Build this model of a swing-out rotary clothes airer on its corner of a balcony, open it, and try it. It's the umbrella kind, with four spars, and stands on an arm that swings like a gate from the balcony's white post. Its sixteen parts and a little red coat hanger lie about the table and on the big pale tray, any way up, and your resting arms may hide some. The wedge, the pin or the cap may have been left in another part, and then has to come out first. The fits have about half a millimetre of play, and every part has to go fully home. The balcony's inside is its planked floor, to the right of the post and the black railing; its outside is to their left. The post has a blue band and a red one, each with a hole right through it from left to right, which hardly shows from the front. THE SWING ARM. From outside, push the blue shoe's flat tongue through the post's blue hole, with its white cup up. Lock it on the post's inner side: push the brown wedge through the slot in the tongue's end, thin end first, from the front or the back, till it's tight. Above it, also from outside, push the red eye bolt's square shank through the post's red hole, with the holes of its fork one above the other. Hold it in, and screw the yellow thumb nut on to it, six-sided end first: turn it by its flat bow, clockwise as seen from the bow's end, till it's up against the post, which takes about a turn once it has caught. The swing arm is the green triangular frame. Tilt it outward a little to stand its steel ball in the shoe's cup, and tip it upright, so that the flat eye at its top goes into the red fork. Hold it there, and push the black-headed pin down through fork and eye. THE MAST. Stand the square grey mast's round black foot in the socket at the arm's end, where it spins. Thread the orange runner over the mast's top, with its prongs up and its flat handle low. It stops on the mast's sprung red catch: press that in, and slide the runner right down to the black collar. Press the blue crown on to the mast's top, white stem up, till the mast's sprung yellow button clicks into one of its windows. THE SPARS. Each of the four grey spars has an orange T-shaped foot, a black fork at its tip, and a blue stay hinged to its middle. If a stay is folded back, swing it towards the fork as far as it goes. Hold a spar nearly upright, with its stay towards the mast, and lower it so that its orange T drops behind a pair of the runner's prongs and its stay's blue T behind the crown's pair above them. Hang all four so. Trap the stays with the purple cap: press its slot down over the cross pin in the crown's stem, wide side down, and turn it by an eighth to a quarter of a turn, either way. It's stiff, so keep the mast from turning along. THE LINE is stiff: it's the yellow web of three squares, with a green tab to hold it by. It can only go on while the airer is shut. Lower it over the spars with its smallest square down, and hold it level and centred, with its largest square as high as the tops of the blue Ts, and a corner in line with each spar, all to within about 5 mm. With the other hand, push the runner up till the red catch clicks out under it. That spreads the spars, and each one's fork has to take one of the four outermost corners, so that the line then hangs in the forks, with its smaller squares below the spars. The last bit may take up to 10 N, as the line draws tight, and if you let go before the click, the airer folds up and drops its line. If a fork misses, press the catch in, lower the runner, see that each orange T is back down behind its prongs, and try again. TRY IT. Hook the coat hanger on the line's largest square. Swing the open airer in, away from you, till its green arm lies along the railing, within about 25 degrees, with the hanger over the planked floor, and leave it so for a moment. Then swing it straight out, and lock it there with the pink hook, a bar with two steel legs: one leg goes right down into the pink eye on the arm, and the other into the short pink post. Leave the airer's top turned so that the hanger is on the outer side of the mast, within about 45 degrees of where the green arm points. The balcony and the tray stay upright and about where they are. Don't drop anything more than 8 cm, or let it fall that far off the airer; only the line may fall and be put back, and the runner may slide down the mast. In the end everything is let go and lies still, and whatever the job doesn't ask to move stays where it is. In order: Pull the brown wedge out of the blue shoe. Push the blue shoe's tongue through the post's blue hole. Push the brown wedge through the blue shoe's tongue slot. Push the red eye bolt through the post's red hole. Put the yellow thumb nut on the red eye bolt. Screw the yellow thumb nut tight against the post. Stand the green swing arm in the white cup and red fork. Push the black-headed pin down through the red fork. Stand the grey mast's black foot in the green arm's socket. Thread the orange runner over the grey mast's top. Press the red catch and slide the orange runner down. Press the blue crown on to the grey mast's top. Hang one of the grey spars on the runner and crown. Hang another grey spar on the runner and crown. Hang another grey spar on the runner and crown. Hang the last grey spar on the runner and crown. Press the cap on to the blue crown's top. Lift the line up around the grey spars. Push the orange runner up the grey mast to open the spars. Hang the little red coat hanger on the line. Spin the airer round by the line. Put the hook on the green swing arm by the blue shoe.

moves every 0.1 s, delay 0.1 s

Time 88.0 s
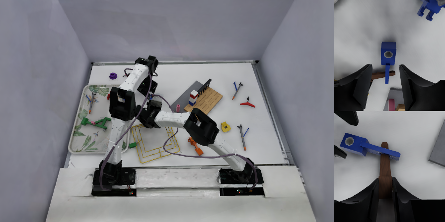C560 R486741396518543588597506477020 L476734413482598511551500586046

L500502500
L500502499
L500502500
L500502500
L500502500
L500502500
L500502500
L499509502500503498500
L498515504500505497500
L497519504500506496500
L499516506501506496500
L503513507502505496500
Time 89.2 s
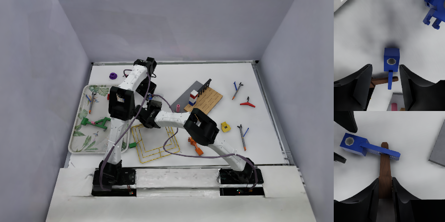C560 R486741396518543588597506477020 L474738413483598509553502585046

L505510507502504497500
L505512506502503497500
L505515506502503497500
L504518506502502497500
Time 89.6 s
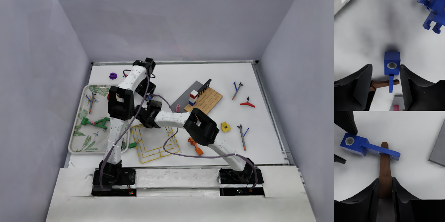C560 R486741396518543588597506477020 L473739413484598509555501584046

L504519506502502498500
L504518506
L503514504
L503513502
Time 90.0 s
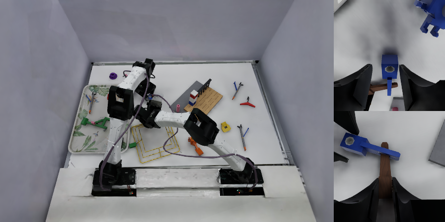C560 R486741396518543588597506477020 L473740414485598512555498583046

L503513501
L502513500
L502512499
L502511498
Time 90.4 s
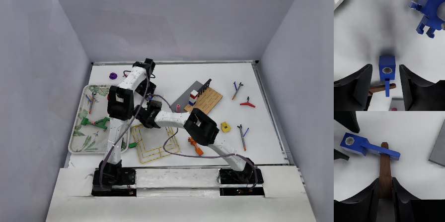C560 R486741396518543588597506477020 L474741415486598513556497583046

L501509498
L501508498
L500504498
hold
